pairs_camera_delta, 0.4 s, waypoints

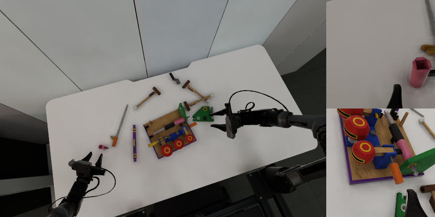R 224 52 791, -81 5 58, -14 -98 -11, 44. L -316 222 821, 13 -64 76, 98 18 -2, 44. Camera 916, 0 -31 -95

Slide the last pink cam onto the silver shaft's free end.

R: position x=+0 y=+0 z=+0 rotation rx=+0.0 ry=+0.0 rz=+0.0 grip=-1 | L: position x=+3 y=+0 z=-3 rotation rx=+1.4 ry=+2.1 rz=-1.4 grip=+1
